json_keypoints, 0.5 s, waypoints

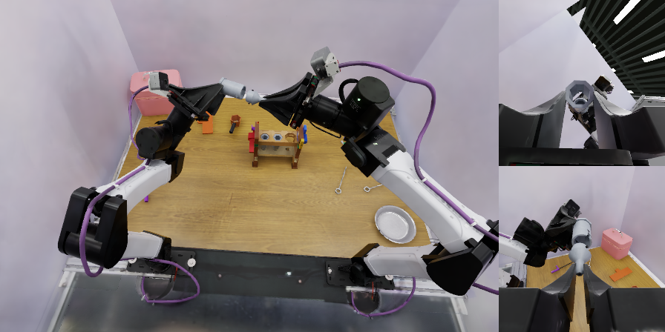R 260 17 445, 33 93 17, 94 -33 -1, 11. L 298 127 440, 51 -55 66, -66 23 71, 37. Camera -171 36 843, 54 2 -84, 6 -100 2
{"right": {"points": [220.4, -94.6, 425.5, 244.9, 22.2, 445.5, 274.6, 11.8, 445.3]}, "left": {"points": [236.4, 193.6, 361.0, 279.2, 133.9, 460.1, 316.8, 120.9, 419.8]}}

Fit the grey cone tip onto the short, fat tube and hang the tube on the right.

{"right": {"points": [225.2, -86.4, 429.1, 255.8, 28.4, 448.6, 274.6, 21.6, 448.7]}, "left": {"points": [235.4, 193.9, 362.2, 290.3, 130.0, 448.3, 303.6, 125.5, 434.1]}}
